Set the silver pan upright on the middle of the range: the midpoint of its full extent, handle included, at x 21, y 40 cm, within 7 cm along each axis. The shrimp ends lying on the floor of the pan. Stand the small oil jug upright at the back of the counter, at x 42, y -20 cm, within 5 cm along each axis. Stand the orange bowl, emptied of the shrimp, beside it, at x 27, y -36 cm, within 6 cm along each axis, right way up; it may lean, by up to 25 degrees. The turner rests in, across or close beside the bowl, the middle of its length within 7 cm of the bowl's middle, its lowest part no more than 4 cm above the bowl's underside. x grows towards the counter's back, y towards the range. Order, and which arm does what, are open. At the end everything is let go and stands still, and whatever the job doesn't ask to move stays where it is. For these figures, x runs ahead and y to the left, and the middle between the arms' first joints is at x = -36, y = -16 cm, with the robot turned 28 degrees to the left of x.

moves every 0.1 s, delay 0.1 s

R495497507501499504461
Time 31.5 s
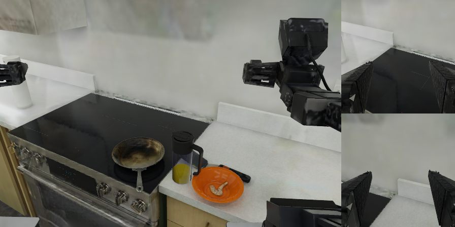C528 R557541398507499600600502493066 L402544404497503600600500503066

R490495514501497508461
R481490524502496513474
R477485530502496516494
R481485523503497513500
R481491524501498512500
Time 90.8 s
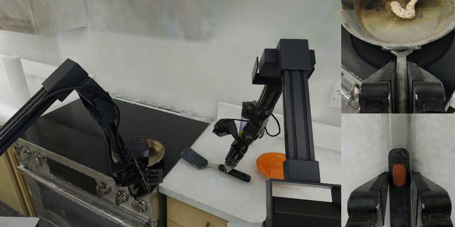C528 R552655436468593518553502585025 L473648426488548587599501513014

R500485498 L501490500
R500469499 L500480499
R499448502 L500466499
R500434504 L501454501
R500451504 L504457505503501498490
R500473502 L507467506504501498490
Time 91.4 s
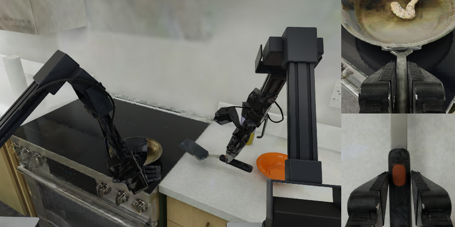C528 R551641436467593517553503585025 L472643425487551585599503514014

R500488501 L506478504503501498490
R501491503 L505482504503501499490
R500493503 L506482505504501499490
R500496502 L506481505504501498490
R501497501 L506483505504501499490
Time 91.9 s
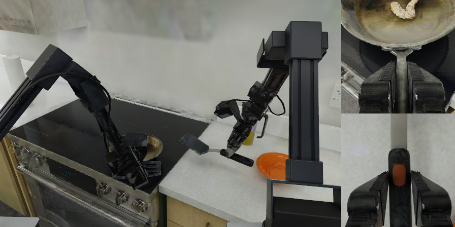C528 R551637436467593518553502585025 L472639425487550585599502514014

R500498501 L504489503
L502495501
L502498500
L502500499
hold
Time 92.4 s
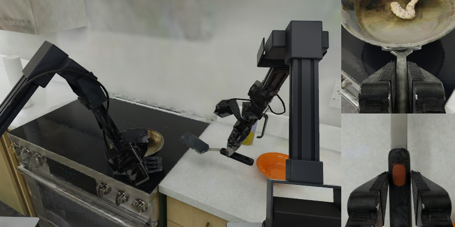C528 R551636436467593518553502585025 L473636426488548587599501513014

hold
hold
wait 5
R509500500 L494500510
R516500500 L487500520
R524500499 L480501531
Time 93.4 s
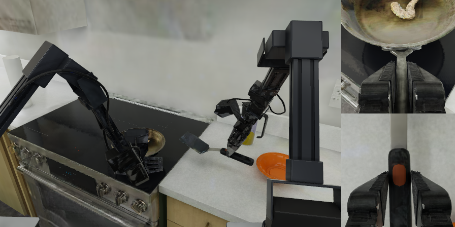C528 R552636436467593518553502585025 L474636427490548587599501511014

R529500500 L474500539
R526500500 L475501537499497499490
R527500502 L477501537
R528501502 L479500537
R531501502 L479501539
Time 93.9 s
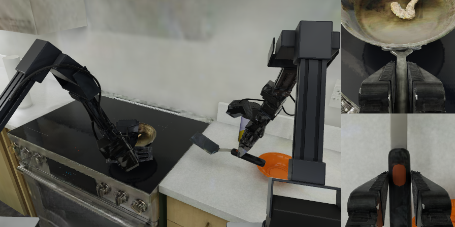C528 R562636434467593518553503585025 L464636441488548587599502513014

R522503502 L484502528
R523504501 L482505527
R525506500 L481507530
R532506499 L479507536
R525508498 L481508526
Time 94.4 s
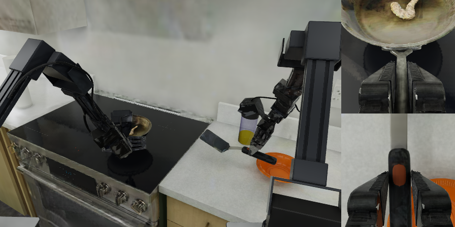C528 R572634435467592519553501585025 L459634453489548587599501512014

R525508498 L478509527
R525508499 L479509530
R531507499 L478508536
R524508499 L484506527
R525508499 L480506528
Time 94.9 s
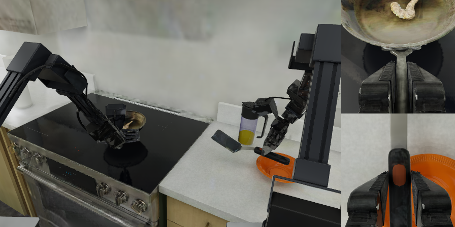C528 R582634434467592519553501585025 L451635466489548587599501512014

R526508499 L479506532
R531507499 L478506537
R524509497 L483505527
R524509498 L480505528
R524509498 L480504532
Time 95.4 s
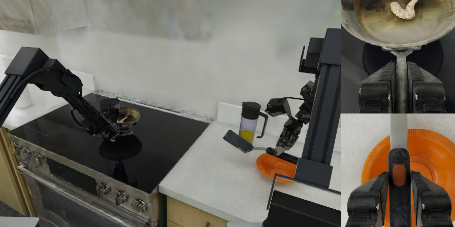C528 R592634433467592519554501584025 L444635477489548587599501512014

R530509498 L478505538
R524509497 L482504527
R518512499 L479506528
R515517499 L479508530
R513519499 L481508533
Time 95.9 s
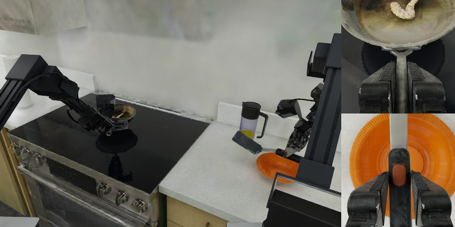C528 R600635433467592519553501585025 L438637489489549587599502512014

R512516499 L484505525
R510516498 L487509518
R508516499 L491513514
R507516499 L493516511
R508515499 L495515510
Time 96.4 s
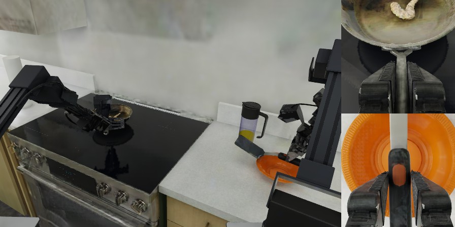C528 R603639433467592519553502585025 L433641497488549586599501513014

R507514498 L495510509
R506513499 L494508508
R505513499 L494507507
R505513499 L494507507
R504513499 L495507506
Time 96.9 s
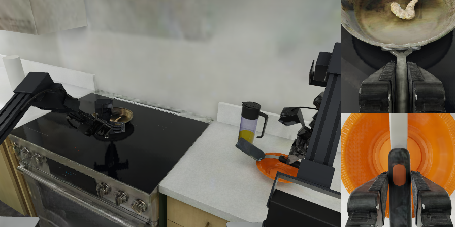C528 R604642432467592519553502585025 L433646498489549586599502512014

R504512499 L496505506
R505510500 L495505504
R504509499 L495504503
R503509499 L496503503
R504508499 L494505503
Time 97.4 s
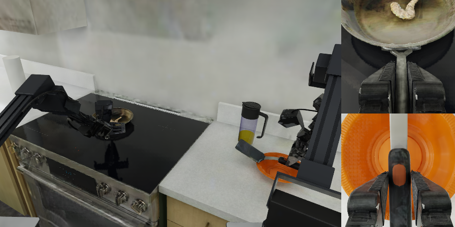C528 R604643432467592519553502585025 L433647498489549587599502512014

R504508499 L495504503
R504505499 L495503502
R502504499 L496503501
L497503500
L497502500
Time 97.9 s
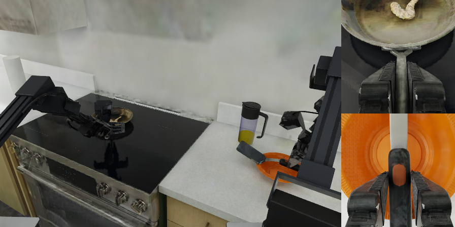C528 R605645432467592519553502585025 L432647499489548587599501512014

L498502499
L499502499
L499503499
L498502499
L499503499
L499502499
L499502499
hold
hold
L499502499
L499502499
hold
L500502499
hold
L500502499
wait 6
R500499500500500500540 L500500500501500500540
R499499500500500500540 L500501499500500500540
R499499500500500500534 L501500500500501500540
